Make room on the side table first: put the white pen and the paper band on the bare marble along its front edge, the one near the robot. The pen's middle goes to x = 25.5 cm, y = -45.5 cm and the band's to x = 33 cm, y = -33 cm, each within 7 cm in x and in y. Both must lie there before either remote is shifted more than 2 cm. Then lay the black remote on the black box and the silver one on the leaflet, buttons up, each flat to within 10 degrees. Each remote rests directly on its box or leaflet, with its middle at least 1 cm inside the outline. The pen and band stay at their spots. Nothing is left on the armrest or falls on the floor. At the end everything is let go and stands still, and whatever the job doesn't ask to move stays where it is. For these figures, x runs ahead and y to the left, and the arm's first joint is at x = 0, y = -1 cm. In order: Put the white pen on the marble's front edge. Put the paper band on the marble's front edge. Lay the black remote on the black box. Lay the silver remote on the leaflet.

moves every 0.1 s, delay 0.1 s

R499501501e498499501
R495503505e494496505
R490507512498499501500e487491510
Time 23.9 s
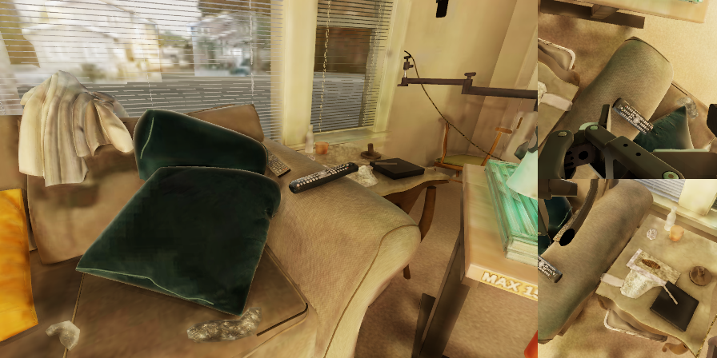C525 R605481430492596473457472414088e696418367

R482513521498498501500e477486518
R475519531496497502500e466481526
R469525540495497502500e455477535
R465532548495497502500e444476543
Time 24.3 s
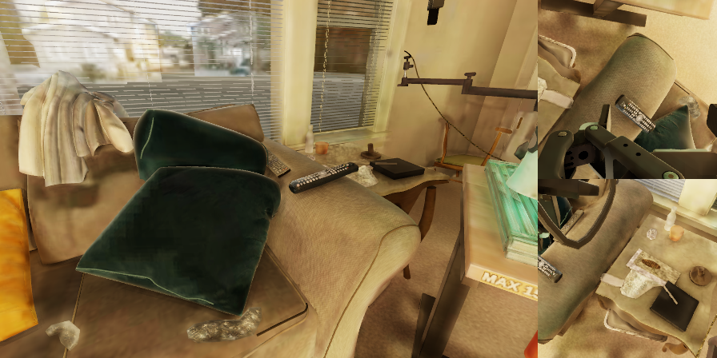C525 R601487436492596472459471414088e689415372

R463540556495497502500e435477549
R463550562496497501500e426481555
R465560568496497500500e418487560
R470571574498497499500e412495564
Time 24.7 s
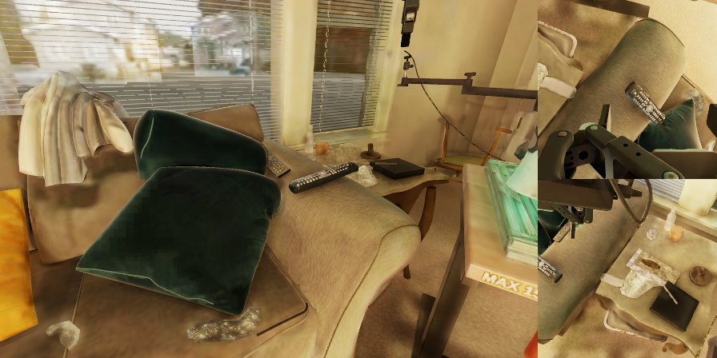C525 R594499449491595469461468414088e676410382

R476581579499497497500e407504566
R485591582501496495500e405515567
R495599583503495494500e405526567
R505604582504494493500e407538566
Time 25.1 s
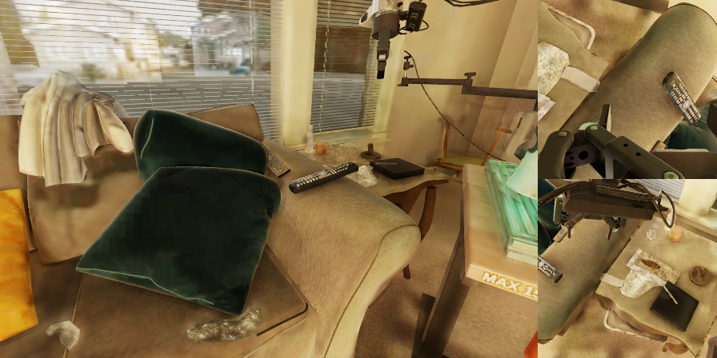C525 R589526472496595470463470412088e650412401

R517607581506493491500e409548561
R527606579507491489500e414558556
R536604576508489487500e419566551
R543600571509488486500e426572546
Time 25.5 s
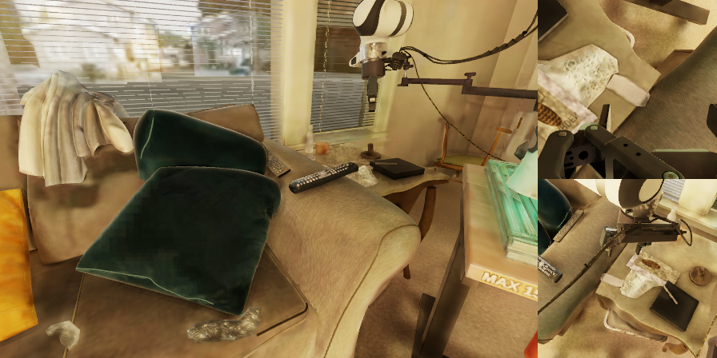C525 R598558493507597475467479408088e627424418

R548594567509486485500e434576540
R551586562509485485500e443578534
R552576556508484485500e451577528
R550566551507484486500e459575522
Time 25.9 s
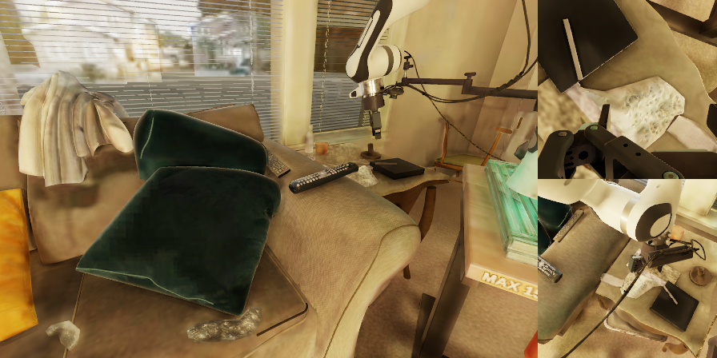C525 R615585508524596485477491403088e611443429

R547556545506485487500e467570517
R541547540505486489500e474563513
R534537535505488490500e480554509
R526527529504490492500e485543506
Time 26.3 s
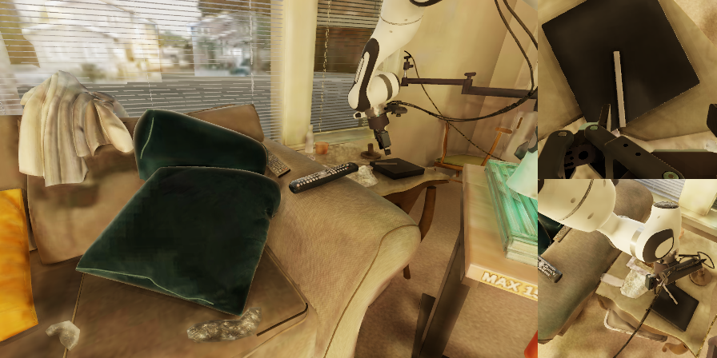C525 R630600517538592493489497401088e603460434

R516517522503492495500e490531503
R506509516502495498500e493519501
R500503512502497500500
R497499510
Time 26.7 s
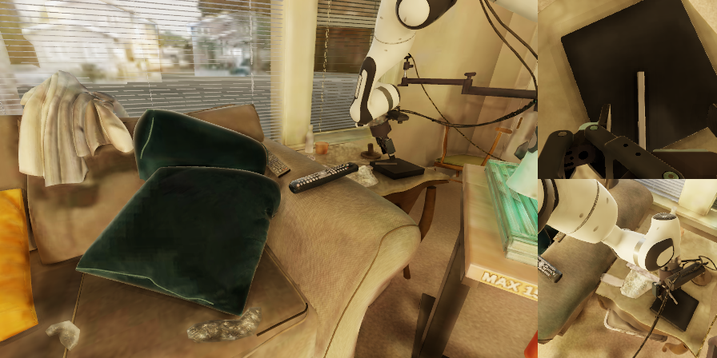C525 R635605520543590496495499400088e600467435

R497498509
R498499508
R498499507
R499500506
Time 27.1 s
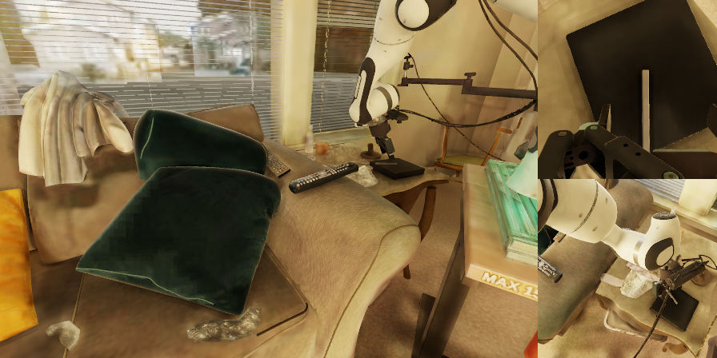C525 R634605522542591497495499400088e600468435

R500501504
hold
hold
hold
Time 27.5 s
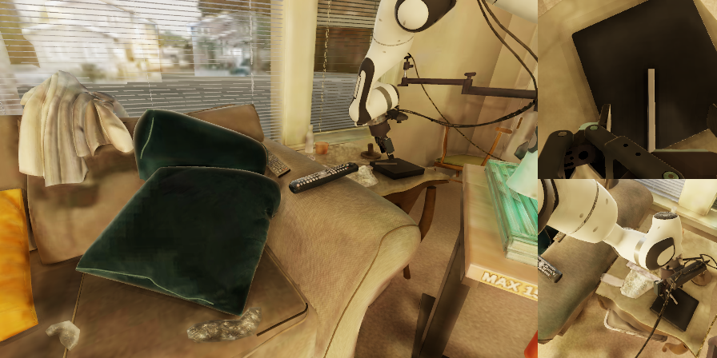C525 R634605523542591498496500400088e600468435

hold
hold
hold
R500501499500500500460
R500504500500501500460
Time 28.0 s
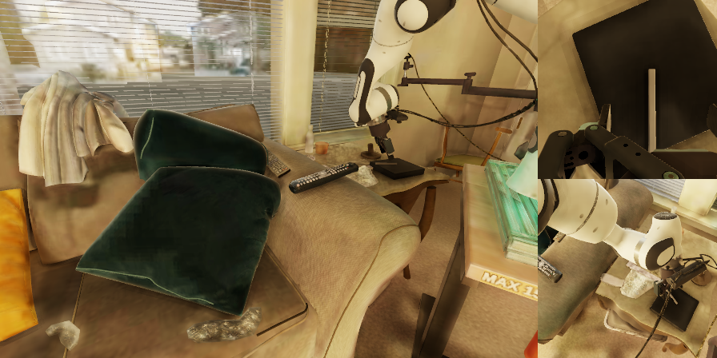C525 R634605523542591498496500400085e600469435

R500506500500501500460
R500509500500501500465
R500510501500501500473
R500511501500501500483
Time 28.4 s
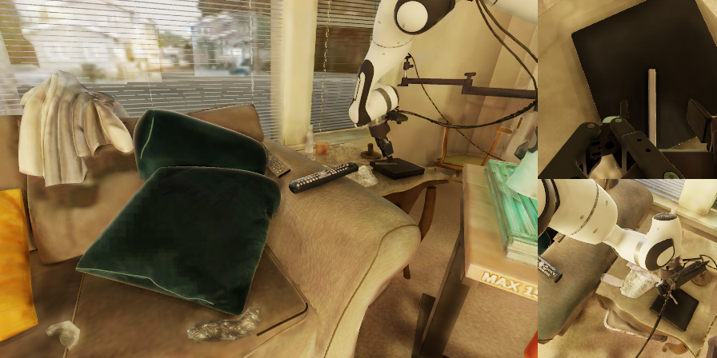C525 R635606523542591498496500400048e600470435

R499512501500501500492
R499511501
R498512501
R498513501
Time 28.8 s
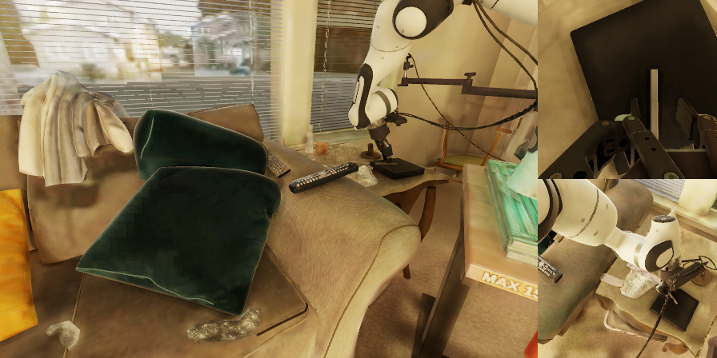C525 R635608523543590498496500400040e599472436

R498512501
R498513500
R497514500500502502500
R497513500500502502500
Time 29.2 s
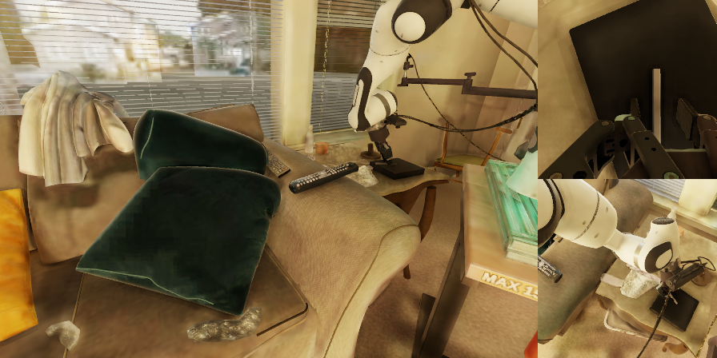C525 R635611523544590499497500400040e599474436

R497514500500503502500
R497514500500503502500
R500500500500500500500
hold
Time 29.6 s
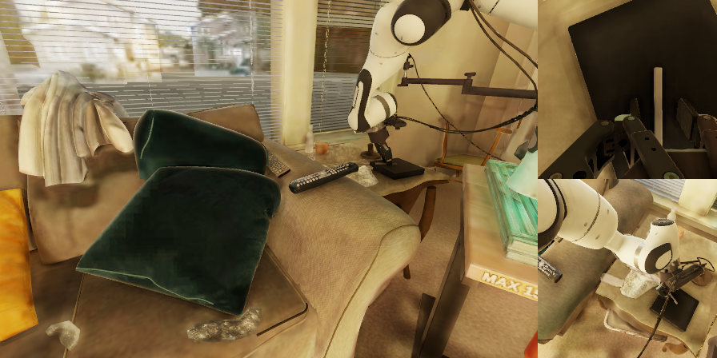C525 R635611523544590499497500400040e599475436

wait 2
R500499500500501501490
R500498499500502502490
R500498499500502502463
R500499498499502502470
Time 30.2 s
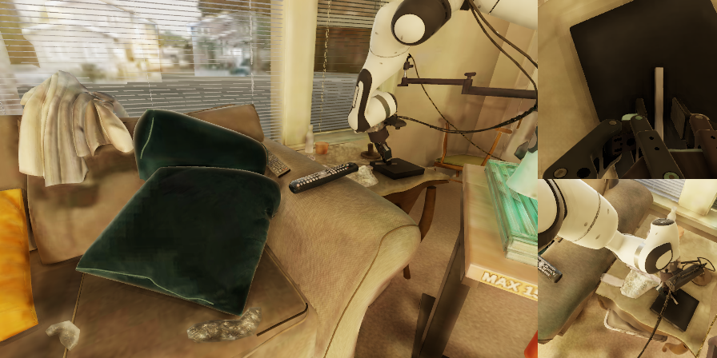C525 R635611524544590499497500400028e599475436

R499499497499502502472
R498499497499502502482
R497500497499502502491
R497499497499502502495
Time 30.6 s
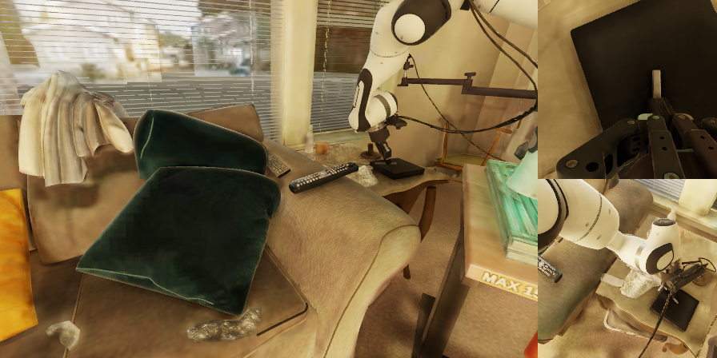C525 R636611524544590499496500400006e600475437

R497500497499501502495
R498500497500501501495
R498500497
R500500497
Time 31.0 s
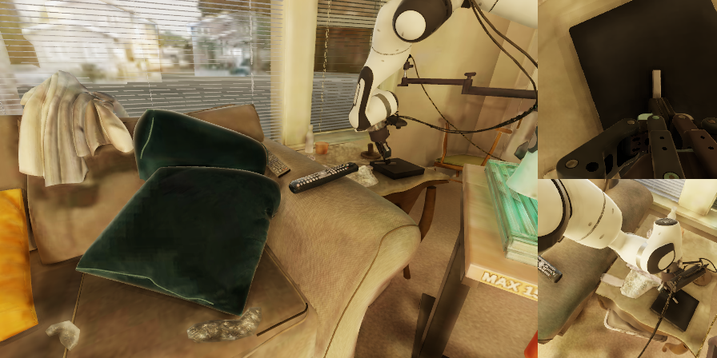C525 R635611524542591498495500400006e601474438

R501500497
R502500497
R505488494
R509476491
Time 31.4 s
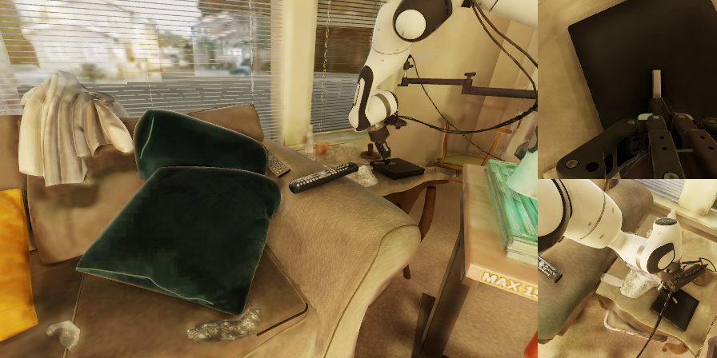C525 R635611523542591498495500400006e601472437

R518471485500495499495
R526469480500490499495
R534476473500485499495
R539483468500481499495
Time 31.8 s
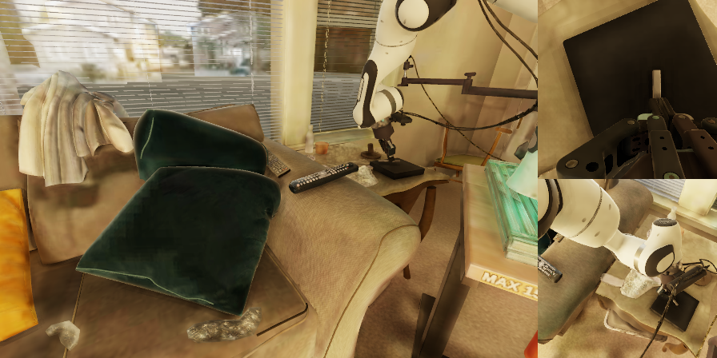C525 R640606519542591500500500400006e601466435

R541487466499479499495
R540490465499478499495
R538491466499478500495
R537491468499479501495
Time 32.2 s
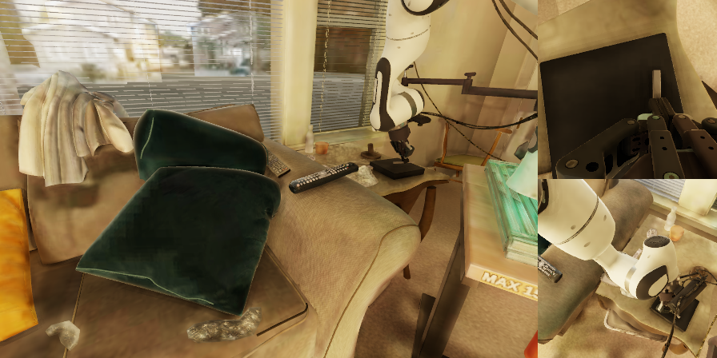C525 R651605509542590509520500402006e603460434

R533496473499482501495
R530499479499484501495
R522507488499488501495
R516513496499492500495
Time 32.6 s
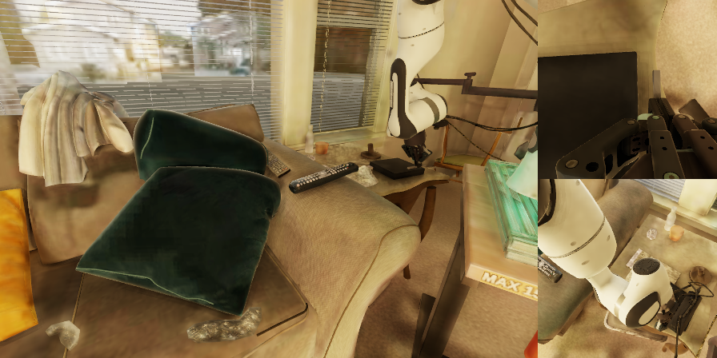C525 R658607500539591515535500406006e606457436

R511510502499495500495
R510512506500496499495
R510514509500497498495
R511516510500497498495
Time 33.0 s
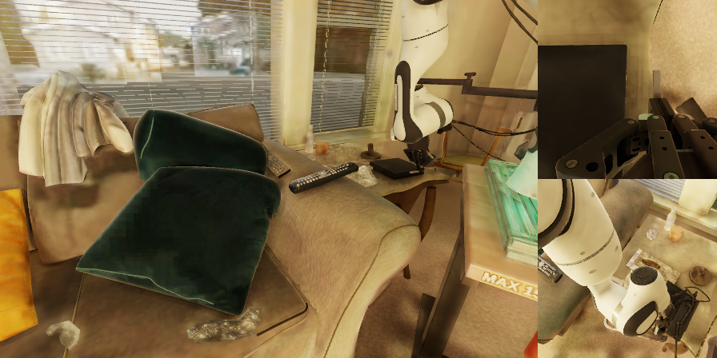C525 R658610498537592515537500407006e609457439

R512515512500498497495
R513514513501498497495
R513513514501498497495
R512513514501498497495
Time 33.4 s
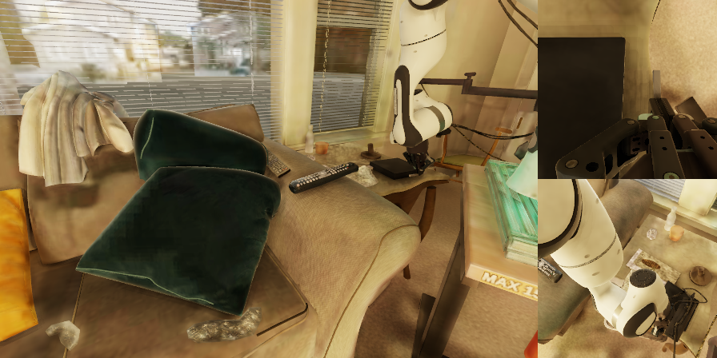C525 R658613498537592515538500408006e609460440

R512514514501499497495
R512514514501499498495
R512512513
R513509513
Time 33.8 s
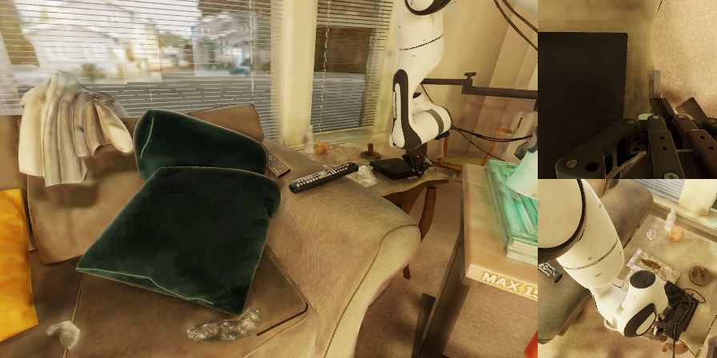C525 R658616498537592515539499408006e608463441

R513506513502499497495
R512504512502499497495
R512504512501499497495
R512504511501499497495
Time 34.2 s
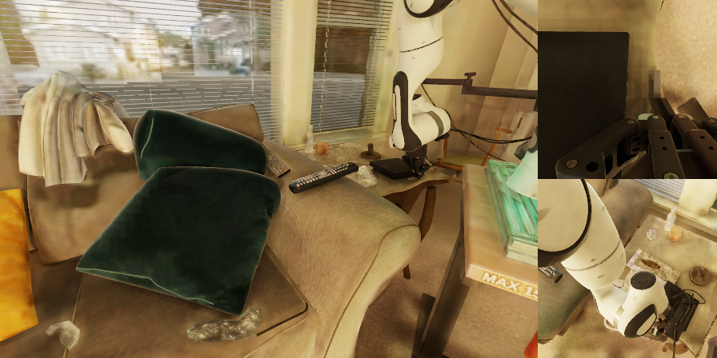C525 R658617499537592515539500408006e609464442

R512503510
R511501508
R507500506
R503499503
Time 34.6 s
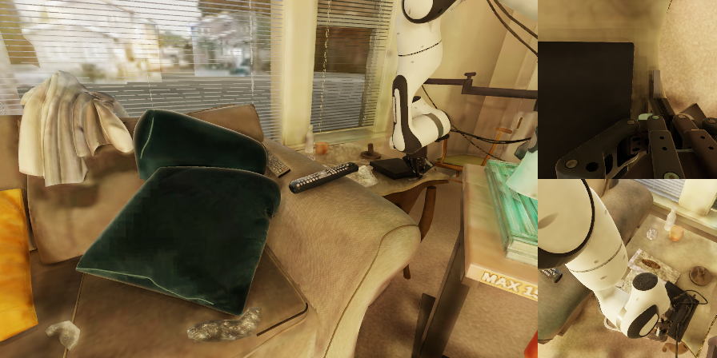C525 R660618501539591516539500408006e608466442

hold
R499498499
R499498498
R498498498
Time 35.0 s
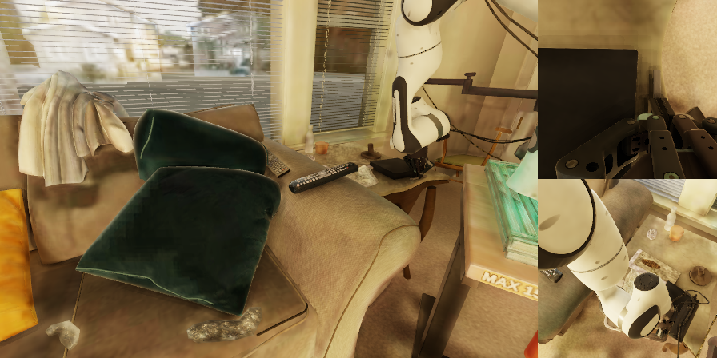C525 R661618502539591516539500408006e608467443

R498498498
R498499498
R499499498
R499499498
R500499498
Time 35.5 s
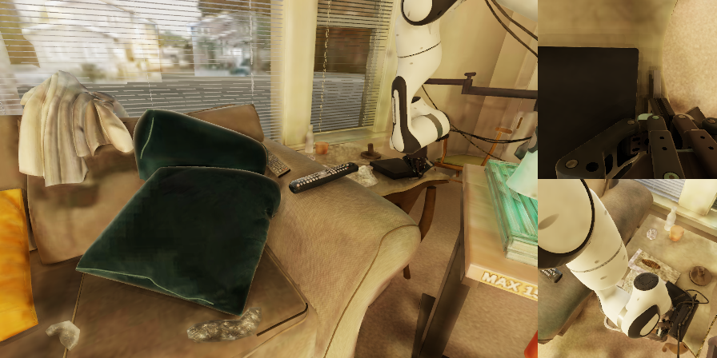C525 R661618501539591516540499408006e608467442

R500499498
R500499498
R500499498
R500499498
R500499498
R500499498
R500499498
R500499498
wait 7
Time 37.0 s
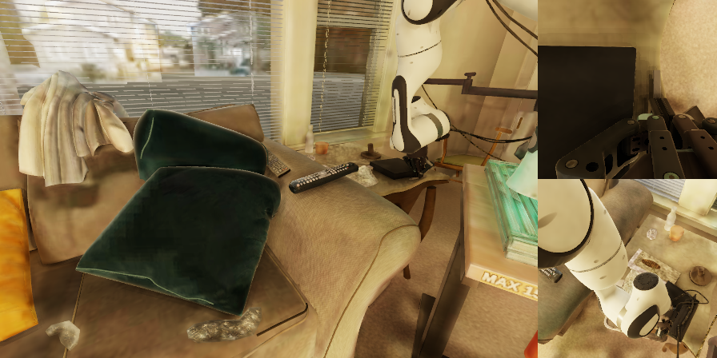C525 R661618501539591516539499408006e608466442

hold
R500500500500500500514
R500500500500500500511
R500500500500500500510
hold
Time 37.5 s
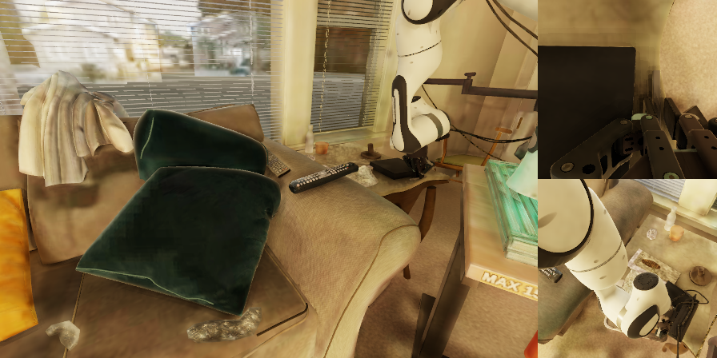C525 R661618501539591516539499408018e608466442

hold
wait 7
R500489500
R499479500
R496465499
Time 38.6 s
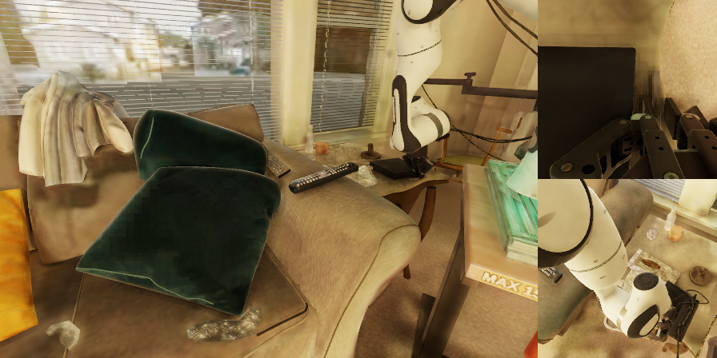C525 R661617501539591516539499408016e608465442

R492455497
R480460494500500501505
R470469490499499501505
R462481487499499501508
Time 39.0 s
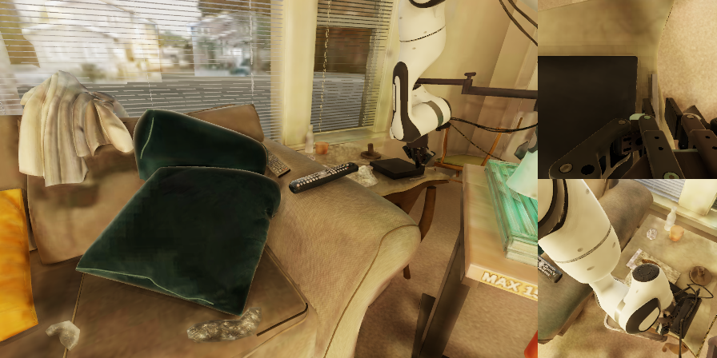C525 R657605501539591516539500408022e605457435

R459489487500500500505
R458493489501501500509
R458495491501501499505
R458495492501501500508
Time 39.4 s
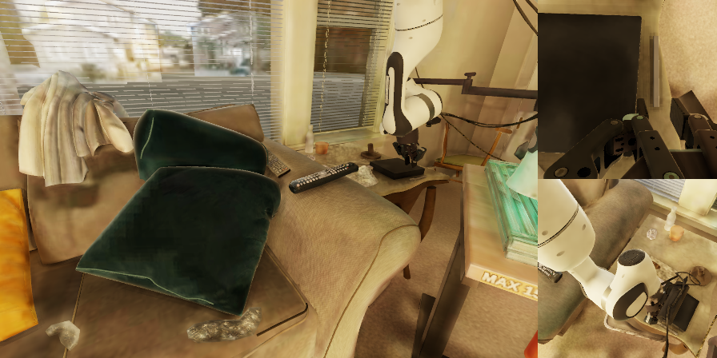C525 R643603496538591515540498409032e600453426

R458495494501501500505
R457496496501500502510
R456497498500500503506
R455498499499498506511
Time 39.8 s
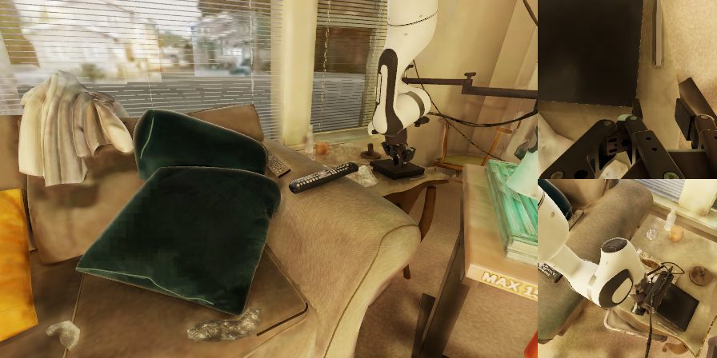C525 R632602493538591515542498409039e596451419

R454499499498497508506
R452501497496496510511
R451502496494495512506
R450503496493493513513
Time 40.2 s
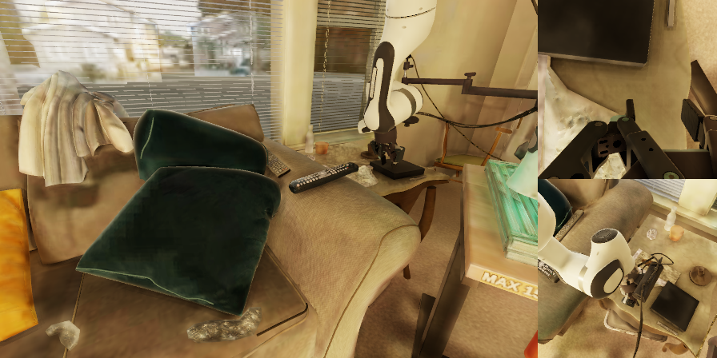C525 R618601490530594514546498411053e598448417

R451503497492492514508
R451502498492492514513
R451502498493492514506
R465502501495494510505
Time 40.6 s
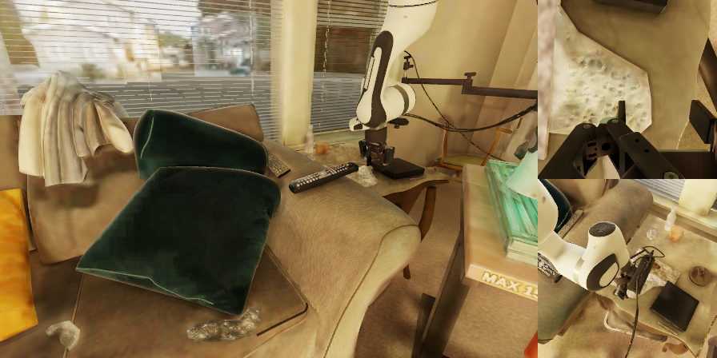C525 R606602487519598509552498415065e602445421

R467502501495495509506
R470503500495495508506
R470504499495495508505
R476504501497496507500
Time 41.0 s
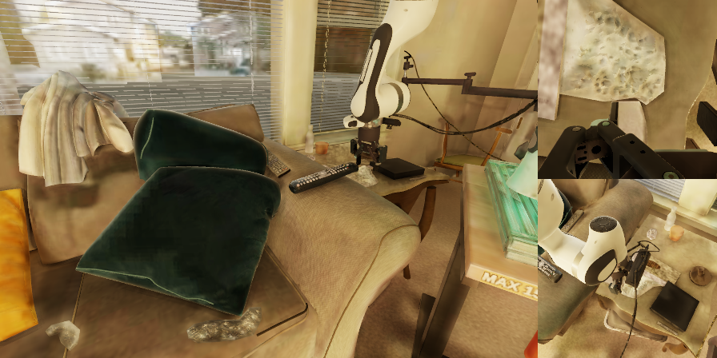C525 R595602485510599505557498418074e607443424

R481506502498497505500
R484508503498498504500
R484510503499498503500
R485511503499499503500
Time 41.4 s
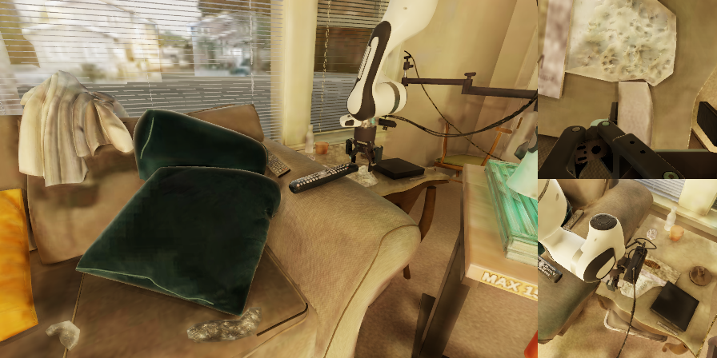C525 R591602484506600503559499420074e608442426

R486512504
R488513504499499502500
R488514505
R490515505
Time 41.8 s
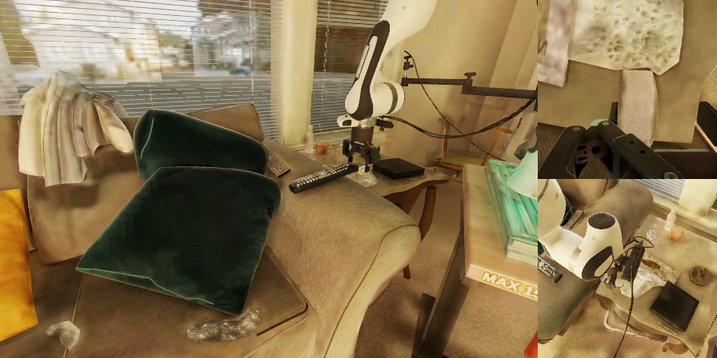C525 R588603483504600502560499420074e608443426

R492514506
R494513506
R496512506
R496512506
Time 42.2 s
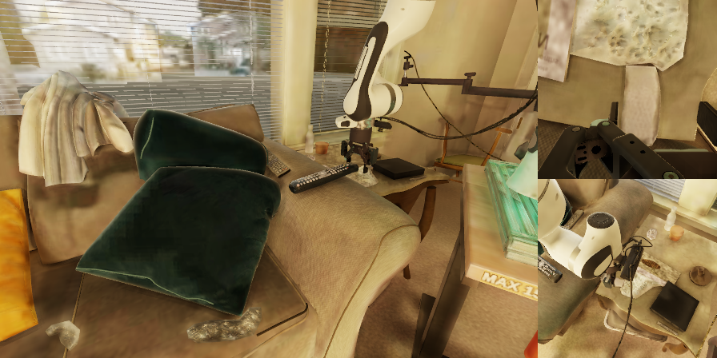C525 R587603483504600502560499420074e608444427

R496511506
R497510506
R498508504
R499505503
